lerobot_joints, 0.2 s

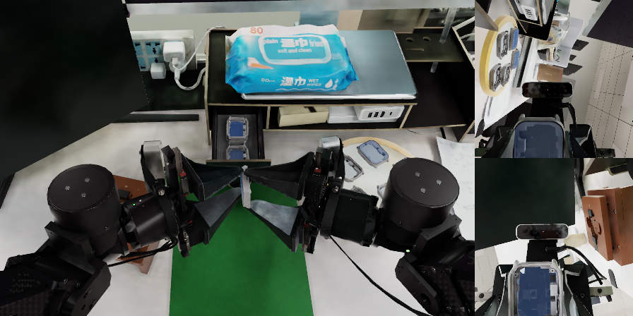R joints 26 96 38 51 -40 97, 337 -13 176, 40 91 -10, -23 0 -97, 48. L joints -28 95 41 47 35 -94, 350 8 174, 45 -89 -11, 21 -1 98, 36. Camera 72 19 604, 59 -3 -80, -5 -100 0
{"right_j1.pos": 25.8, "right_j2.pos": 95.7, "right_j3.pos": 38.1, "right_j4.pos": 51.3, "right_j5.pos": -39.7, "right_j6.pos": 97.2, "right_grip.pos": 55, "left_j1.pos": -28.1, "left_j2.pos": 95.4, "left_j3.pos": 41.1, "left_j4.pos": 46.9, "left_j5.pos": 34.9, "left_j6.pos": -94.4, "left_grip.pos": 41}

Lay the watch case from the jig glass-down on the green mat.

{"right_j1.pos": 25.8, "right_j2.pos": 95.7, "right_j3.pos": 38.1, "right_j4.pos": 51.4, "right_j5.pos": -39.6, "right_j6.pos": 97.2, "right_grip.pos": 32, "left_j1.pos": -28.2, "left_j2.pos": 95.5, "left_j3.pos": 41.3, "left_j4.pos": 46.9, "left_j5.pos": 34.9, "left_j6.pos": -94.4, "left_grip.pos": 29}
